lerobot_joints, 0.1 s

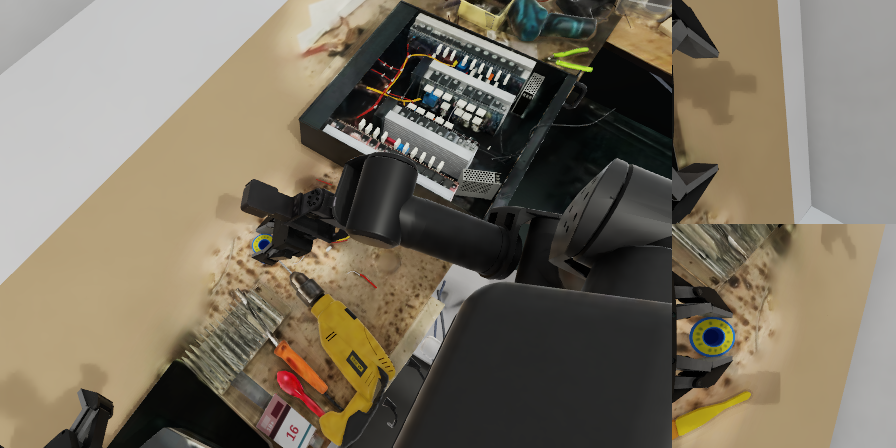R joints 0 -20 12 -120 -6 67 18, 443 -166 45, 58 33 -75, 48 -88 -1, 45. L joints -1 13 5 -141 28 82 10, 464 220 199, 81 -13 -57, -14 -99 2, 107. Camera 152 30 819, 23 -36 -91, -84 -55 0
{"right_j1.pos": 0.4, "right_j2.pos": -19.6, "right_j3.pos": 11.9, "right_j4.pos": -119.6, "right_j5.pos": -6.1, "right_j6.pos": 66.6, "right_j7.pos": 17.9, "right_grip.pos": 43, "left_j1.pos": -1.0, "left_j2.pos": 13.1, "left_j3.pos": 5.3, "left_j4.pos": -141.3, "left_j5.pos": 28.1, "left_j6.pos": 82.0, "left_j7.pos": 9.6, "left_grip.pos": 100}

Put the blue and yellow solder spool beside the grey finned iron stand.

{"right_j1.pos": 0.3, "right_j2.pos": -20.2, "right_j3.pos": 12.1, "right_j4.pos": -119.1, "right_j5.pos": -6.9, "right_j6.pos": 65.8, "right_j7.pos": 17.1, "right_grip.pos": 0, "left_j1.pos": -1.0, "left_j2.pos": 13.1, "left_j3.pos": 5.3, "left_j4.pos": -141.3, "left_j5.pos": 28.1, "left_j6.pos": 82.0, "left_j7.pos": 9.6, "left_grip.pos": 100}
